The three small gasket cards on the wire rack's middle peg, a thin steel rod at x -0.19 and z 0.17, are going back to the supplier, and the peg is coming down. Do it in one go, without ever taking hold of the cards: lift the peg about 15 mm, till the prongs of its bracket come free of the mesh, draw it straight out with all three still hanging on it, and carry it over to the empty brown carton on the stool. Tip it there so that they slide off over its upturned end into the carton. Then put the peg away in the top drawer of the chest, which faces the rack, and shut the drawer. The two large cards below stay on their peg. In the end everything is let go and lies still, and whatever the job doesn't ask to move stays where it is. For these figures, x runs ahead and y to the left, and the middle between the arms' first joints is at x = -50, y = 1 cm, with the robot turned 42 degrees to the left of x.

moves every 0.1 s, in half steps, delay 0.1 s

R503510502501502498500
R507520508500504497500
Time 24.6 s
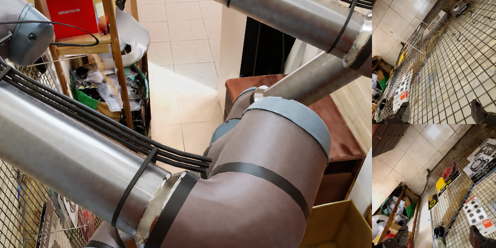C545 R467622478464588530434498425088 L396621402464588532434500425087

R518548516501510493500
R526572525500514490500
R542610540502522484500
R552640551503528480500
R560664560501532476500
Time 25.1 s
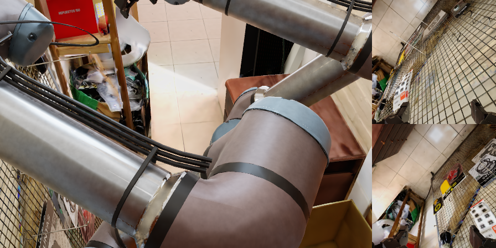C545 R470630481469590532429501429088 L396621402464588532434500425087

R566680564501534473500
R572690567502536471500
R574694568501536470500
R576696569501536470500
R577698567498536470500
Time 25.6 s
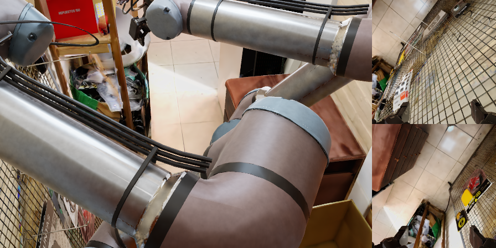C545 R479657491488592537419513443088 L396621402464588532434500425087

R577698567498536470500
R577698567498534470500
R577696567498534470500
R576696565496534469500
R576696565496534469500
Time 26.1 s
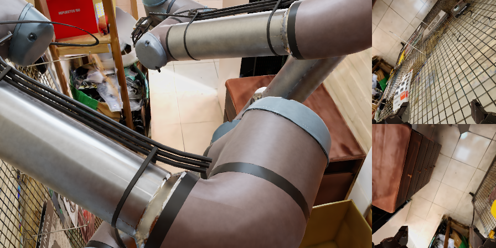C545 R490687501510593536413525458088 L396621402464588532434500425087

R576698565493534469500
R576698565493532469500
R576698565492532471500
R576698565492532471500
R575696566492532471500
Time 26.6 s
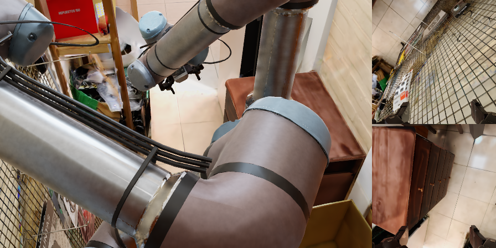C545 R501716511530591530412538472088 L396621402464588532434500425087

R575698566491530470500
R575698566489530471500
R575698566489528471500
R575696563488528473500
R574690558488524476500
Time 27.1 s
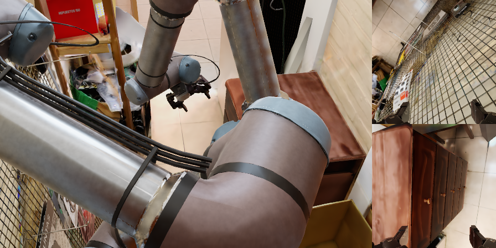C545 R512746521548586519415551484088 L396621402464588532434500425087

R575684551489522479500
R574672542492518484500
R574660535493514487500
R573646527496510492500
R571636520498506493500
